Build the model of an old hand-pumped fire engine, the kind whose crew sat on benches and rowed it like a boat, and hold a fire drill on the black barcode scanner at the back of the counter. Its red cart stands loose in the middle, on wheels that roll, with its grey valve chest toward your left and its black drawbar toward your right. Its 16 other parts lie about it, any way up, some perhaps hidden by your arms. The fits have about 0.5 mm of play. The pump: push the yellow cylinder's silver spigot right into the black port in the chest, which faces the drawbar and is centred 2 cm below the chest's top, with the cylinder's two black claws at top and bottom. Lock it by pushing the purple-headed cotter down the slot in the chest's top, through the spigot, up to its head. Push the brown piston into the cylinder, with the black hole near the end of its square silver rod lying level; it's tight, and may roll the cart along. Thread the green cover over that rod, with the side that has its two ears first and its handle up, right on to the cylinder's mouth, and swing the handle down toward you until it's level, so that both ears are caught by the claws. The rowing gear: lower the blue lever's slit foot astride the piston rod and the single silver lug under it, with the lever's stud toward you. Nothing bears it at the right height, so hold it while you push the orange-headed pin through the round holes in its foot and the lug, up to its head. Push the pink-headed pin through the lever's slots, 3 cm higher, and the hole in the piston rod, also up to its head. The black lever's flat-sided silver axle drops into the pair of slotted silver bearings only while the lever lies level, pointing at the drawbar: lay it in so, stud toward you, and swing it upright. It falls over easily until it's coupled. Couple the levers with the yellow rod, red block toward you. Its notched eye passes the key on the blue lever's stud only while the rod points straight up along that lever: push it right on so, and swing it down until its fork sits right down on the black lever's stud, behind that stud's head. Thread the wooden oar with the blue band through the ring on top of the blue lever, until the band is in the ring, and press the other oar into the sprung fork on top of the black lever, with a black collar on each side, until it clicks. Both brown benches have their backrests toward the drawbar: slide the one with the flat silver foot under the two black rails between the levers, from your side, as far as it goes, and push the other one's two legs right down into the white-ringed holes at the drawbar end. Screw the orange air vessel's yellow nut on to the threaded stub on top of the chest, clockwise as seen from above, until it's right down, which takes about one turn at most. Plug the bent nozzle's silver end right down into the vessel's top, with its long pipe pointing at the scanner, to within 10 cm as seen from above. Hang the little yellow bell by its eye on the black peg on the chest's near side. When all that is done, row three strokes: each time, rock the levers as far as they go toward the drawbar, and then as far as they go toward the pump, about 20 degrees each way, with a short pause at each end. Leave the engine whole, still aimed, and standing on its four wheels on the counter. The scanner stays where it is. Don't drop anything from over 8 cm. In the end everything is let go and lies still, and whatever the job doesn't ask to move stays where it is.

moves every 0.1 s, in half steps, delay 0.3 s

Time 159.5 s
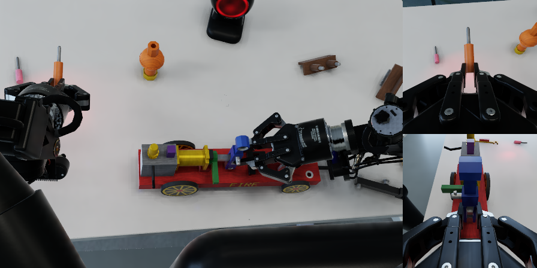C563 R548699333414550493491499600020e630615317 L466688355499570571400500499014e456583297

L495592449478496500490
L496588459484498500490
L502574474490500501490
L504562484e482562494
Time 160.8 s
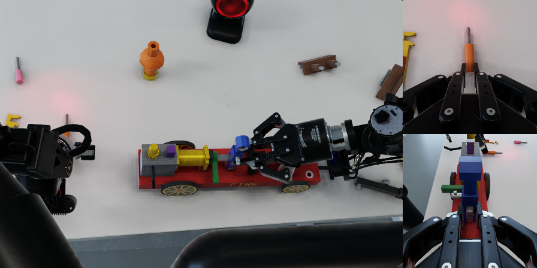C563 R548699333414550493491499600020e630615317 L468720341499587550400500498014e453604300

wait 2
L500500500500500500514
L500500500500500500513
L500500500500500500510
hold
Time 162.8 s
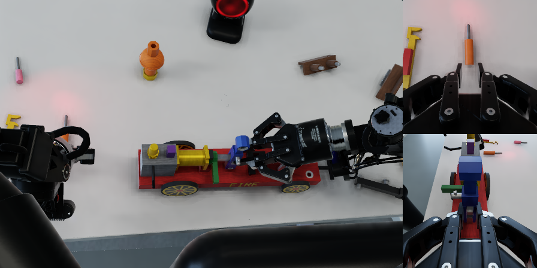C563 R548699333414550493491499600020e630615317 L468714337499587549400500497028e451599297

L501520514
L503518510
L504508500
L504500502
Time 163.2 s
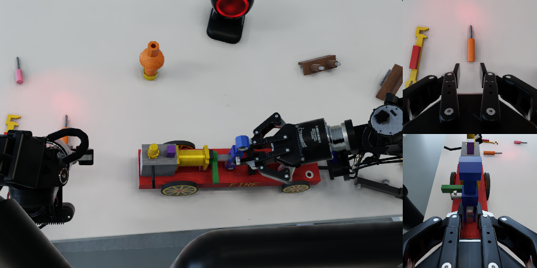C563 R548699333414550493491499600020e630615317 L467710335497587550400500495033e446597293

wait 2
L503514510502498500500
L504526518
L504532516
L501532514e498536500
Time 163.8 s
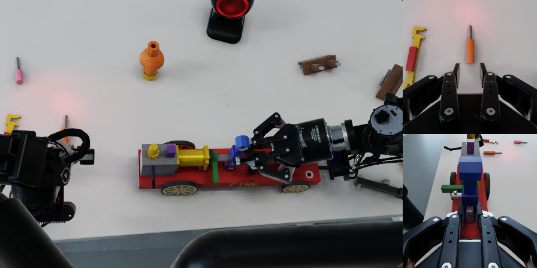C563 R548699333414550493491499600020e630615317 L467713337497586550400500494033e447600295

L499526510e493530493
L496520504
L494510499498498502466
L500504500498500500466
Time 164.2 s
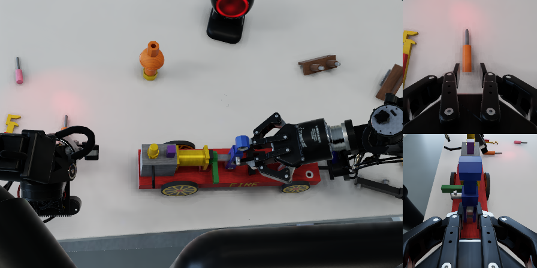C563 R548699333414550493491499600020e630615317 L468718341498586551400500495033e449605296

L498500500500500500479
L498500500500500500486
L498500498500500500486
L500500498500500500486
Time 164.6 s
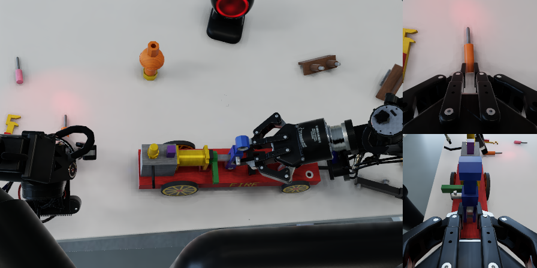C563 R548699333414550493491499600020e630615317 L468720341497586551400500494014e448607296

L500490498
L500480500
L498462504
L497450506e480468480
L497466506e484480482
L497484508
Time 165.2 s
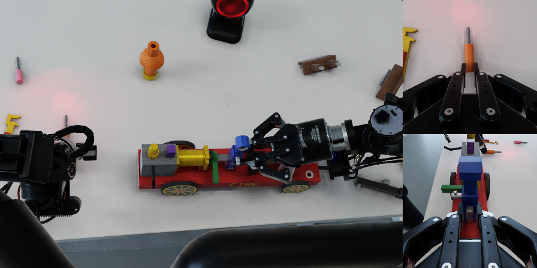C563 R548699333414550493491499600020e630615317 L468718340497587550400501494014e448605295

L498496504
L498496504
L500496504
L500496504
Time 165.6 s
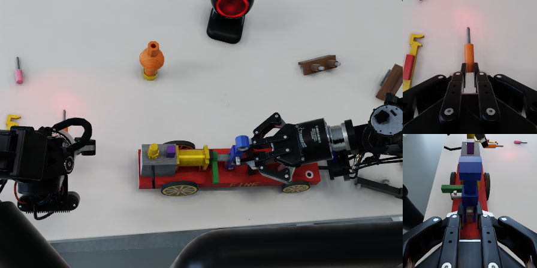C563 R548699333414550493491499600020e630615317 L468713340497586550400500494014e445602293

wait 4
L500478504
L499456510504500500490
L497432532514502501490
L496422546520502500490
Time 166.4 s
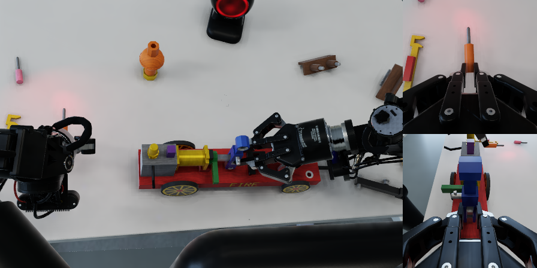C563 R548699333414550493491499600020e630615317 L468712341497586550400500494014e445601292

L493418554528502501490
L493418554532502501490
L495420550532502501490
L495420550532504499490
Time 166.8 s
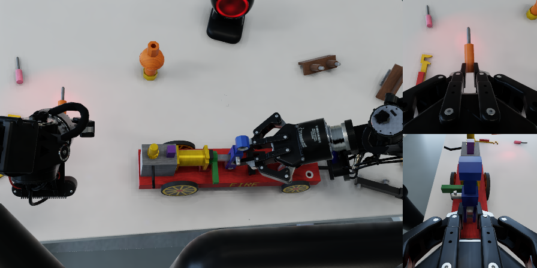C563 R548699333414550493491499600020e630615317 L467699347498581559400500495014e443594289

L493420550532504499490
L493420550530502501490e505474492
L496426546526502500490e508474499
L502428546524504500490
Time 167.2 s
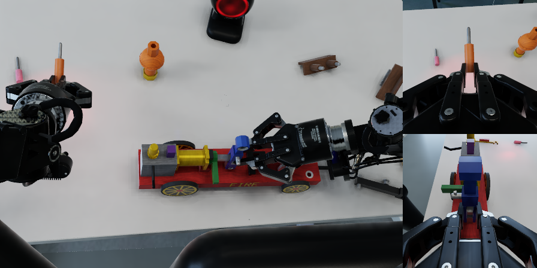C563 R548699333414550493491499600020e630615317 L466682358499565576400500498014e441590284

L500438540518502500490
L497448534512502501490
L500468520508502501490
L499488508
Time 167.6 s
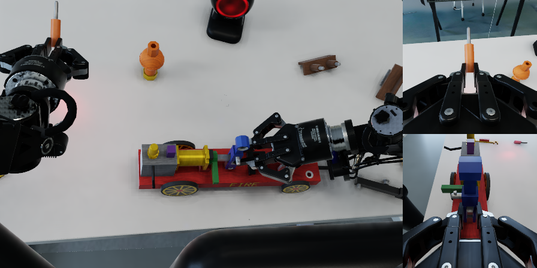C563 R548699333414550493491499600020e630615317 L466670366500551586400500500014e441586283

hold
hold
hold
Le519482516
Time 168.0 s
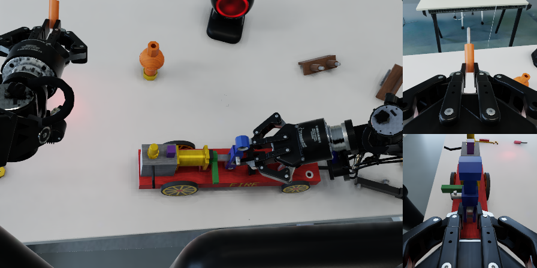C563 R548699333414550493491499600020e630615317 L465663370500546589400500500014e441584282

Le539466530
L508494505e551460537
L506492505e559460538
L500492504e565462538
L497486506e574462541
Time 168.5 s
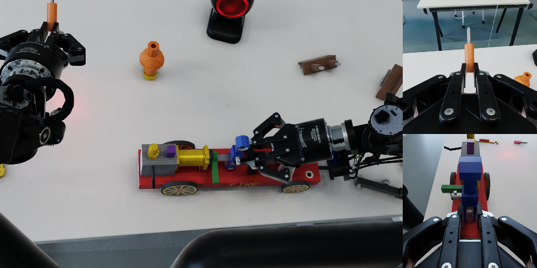C563 R548699333414550493491499600020e630615317 L465664370500547588400501500014e445581285

L493486505
L489484505504500504490
L484488502
L490492503
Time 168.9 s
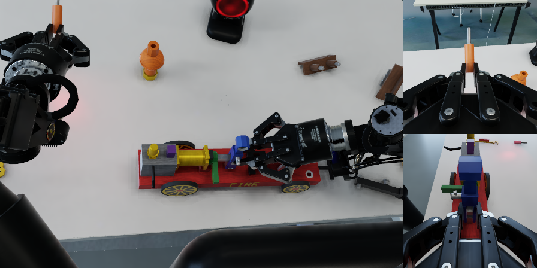C563 R548699333414550493491499600020e630615317 L467665370502548588400501501014e453577291

L494496501
L494498499
L496498500
hold
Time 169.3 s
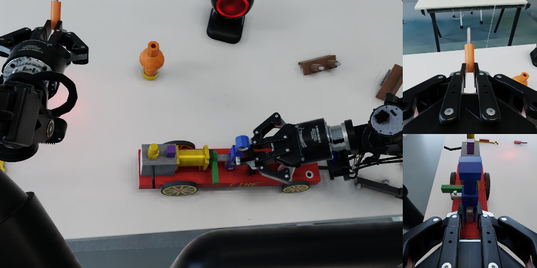C563 R548699333414550493491499600020e630615317 L466663370501547588400500501014e456575292

hold
hold
hold
hold
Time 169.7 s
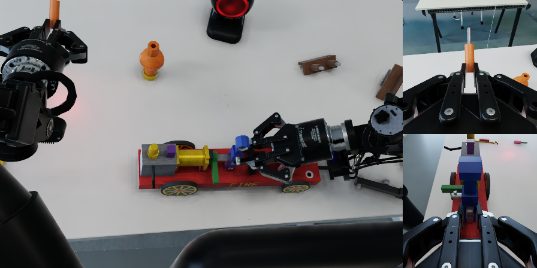C563 R548699333414550493491499600020e630615317 L465663370501547589400500501014e457575293

L502528484494498499490
L501558466488498499490
L503588446476498500490
L502598440468498501490e476536504
L504598440466498501490e470538497
L496594441466494499490
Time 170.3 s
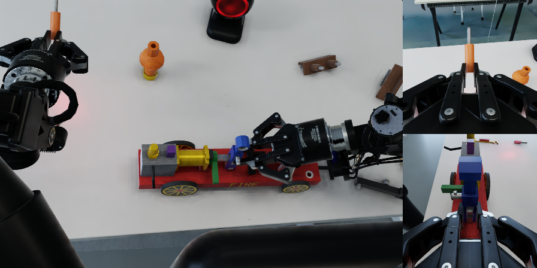C563 R548699333414550493491499600020e630615317 L465667368500549587400500500014e458576294

L496594441464494499490
L502594442466496499490
L506594442468498499490e483552506
L506596440470498499490e478560504
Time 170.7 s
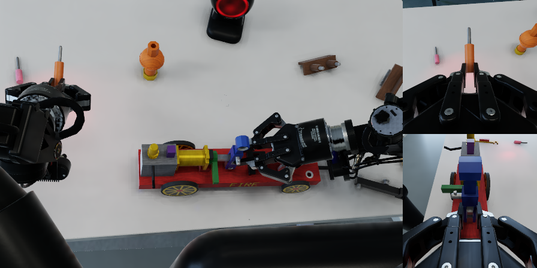C563 R548699333414550493491499600020e630615317 L466688355499570571400500498014e454584295

L495592451478496500490
L494588459484498500490
L502572476490500499490
L501562486e484560494
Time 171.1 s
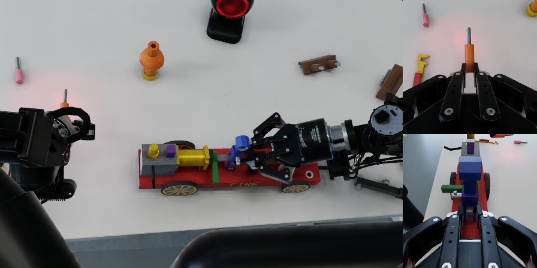C563 R548699333414550493491499600020e630615317 L467706345498583556400500497014e453593298

L501536494e481540488
L489518487
L493506491
L496504496
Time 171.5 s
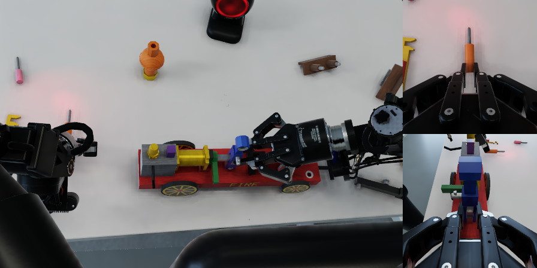C563 R548699333414550493491499600020e630615317 L468718342499586552400501498014e452603299

L496504496
L496502496
hold
hold
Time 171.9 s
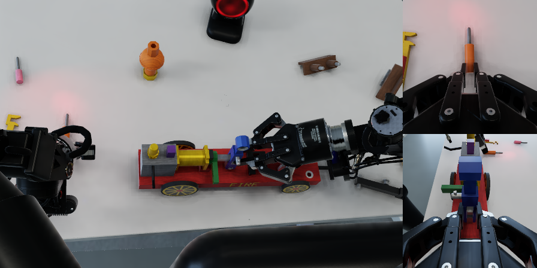C563 R548699333414550493491499600020e630615317 L468719341499586551400501497014e451605298

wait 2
L500502500500500500514
L500500500500500500513
L500500500500500500510
hold
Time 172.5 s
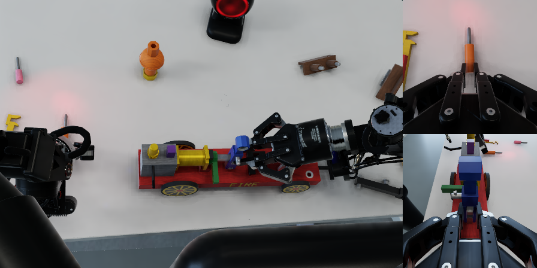C563 R548699333414550493491499600020e630615317 L467720341498586551400500496015e451605298

hold
hold
hold
hold
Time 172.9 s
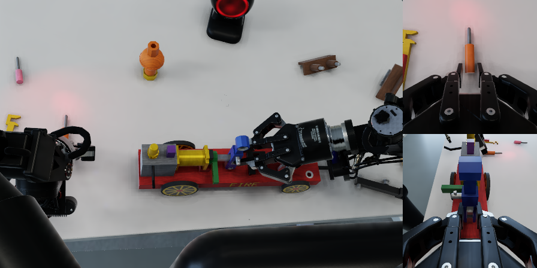C563 R548699333414550493491499600020e630615317 L467720341498586551400500496025e451604298

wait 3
L501478490
L502454482
L499448486486498501506
L499452492474498500505e479450472
L501454506470498499507e482464476
L495464508468496499505
L496498518484498500500
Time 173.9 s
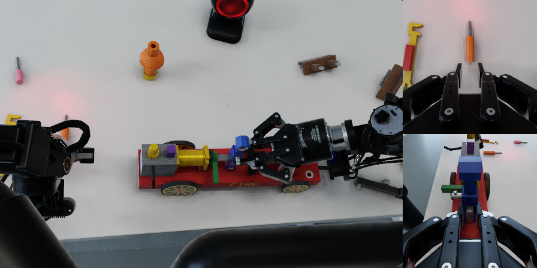C563 R548699333414550493491499600020e630615317 L468713336498591542400500496028e450598296

L502528524
L504530504e494536501
L502514496e487522493
L496506496
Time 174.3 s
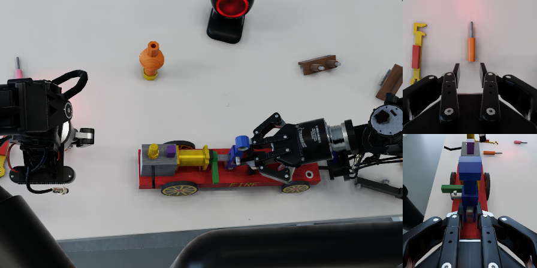C563 R548699333414550493491499600020e630615317 L467710338497596527400499494034e449594295

L496504496
hold
hold
L498516504
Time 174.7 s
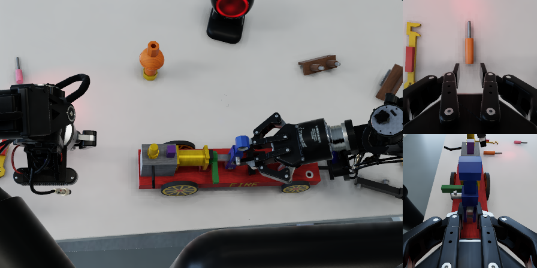C563 R548699333414550493491499600020e630615317 L468712338498596527400499495034e448598295

L499530508
L503536506
L503536506e492544497
L504528504e487542489
L496524496
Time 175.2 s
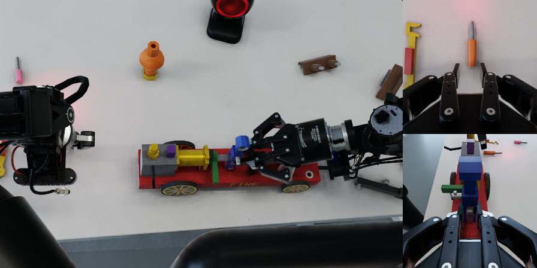C563 R548699333414550493491499600020e630615317 L466716339497596527400499494034e449601296

L497514494496498500465
L500504498498500498465
L504500500500500498478
L502500500500500500485
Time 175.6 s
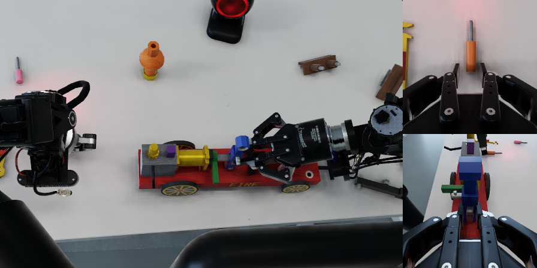C563 R548699333414550493491499600020e630615317 L467721340497596527400499494028e448607295

L502502500500500500485
L502500500500500500485
L502490500
L502480500
L500462502e482484482
L499450506e478478478
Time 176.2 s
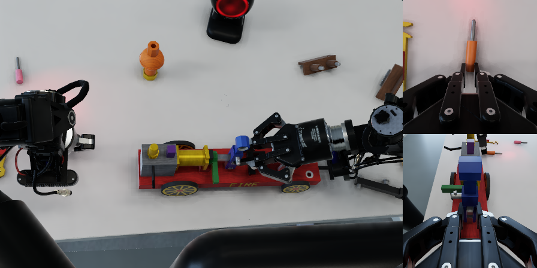C563 R548699333414550493491499600020e630615317 L467721340498597526400499494015e448607295

L498468504
L498488504
L500496504
L500496504
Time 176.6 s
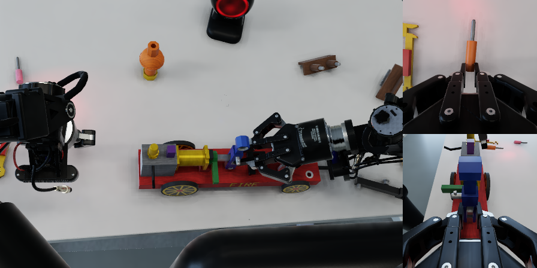C563 R548699333414550493491499600020e630615317 L467715340498597526400499495015e445604293

L500496504
L500496504
hold
hold
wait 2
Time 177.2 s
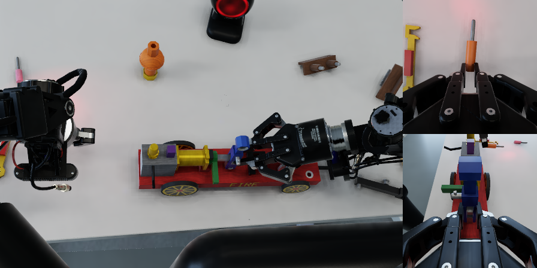C563 R548699333414550493491499600020e630615317 L467714340498597526400499495015e444603292

L506476501502500496490
L512452501505500494490
L530428505511502487490
L543416508516502481490
L552410507520502478490
L556408503522504476490
L559408496522506478490
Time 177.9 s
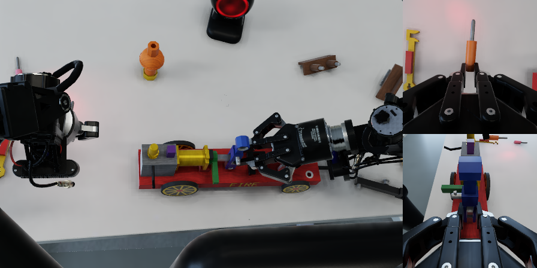C563 R548699333414550493491499600020e630615317 L472703340505595531400506496015e441598287

L559408494520506478490
L563410488520508478490
L562412486522506480490
L564414478522508480490
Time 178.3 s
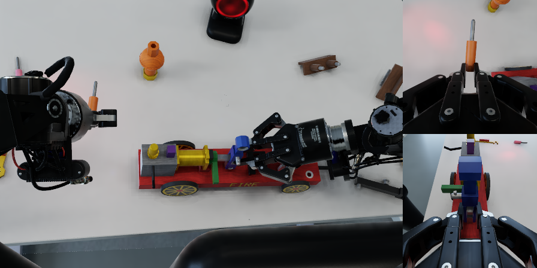C563 R548699333414550493491499600020e630615317 L483685340521588543403522501015e436591277

L565416476522510480490
L553414487524506480490
L542412498526502480490
L516416526528492483490
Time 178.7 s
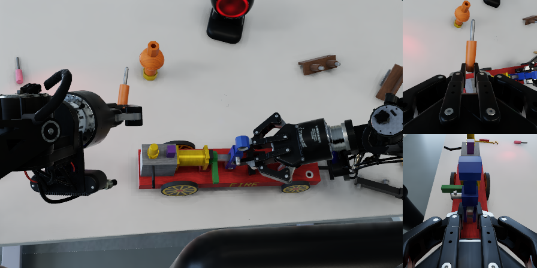C563 R548699333414550493491499600020e630615317 L497668336536576554407536511015e433588267

L495422548530484483490
L525476531514490481490
L564530502498500480490
L581572468484510482490
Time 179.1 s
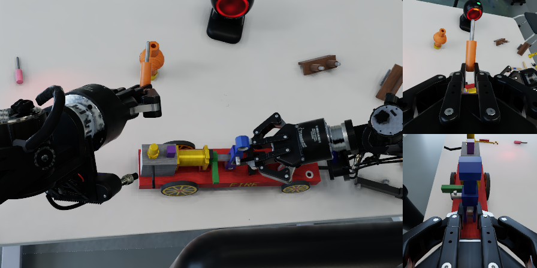C563 R548699333414550493491499600020e630615317 L503652337544562565412544517015e431588259

L581584447477514488490
L576584437475514490490
L575578431475514490490
L573572427475514490490
